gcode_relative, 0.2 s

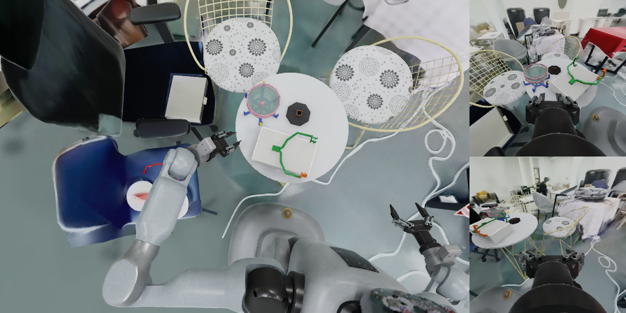R 292 -326 129, 77 22 -60, 26 -96 -2, 101. L 415 357 147, 53 -52 -67, -71 -70 -1, 37. Camera 221 327 1141, 12 2 -99, 20 -98 0

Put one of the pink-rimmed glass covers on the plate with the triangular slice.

T2 G91 G1 X13.9 Y-8.9 Z-2.6 A0.7 B1.0 C-1.8 S24.2
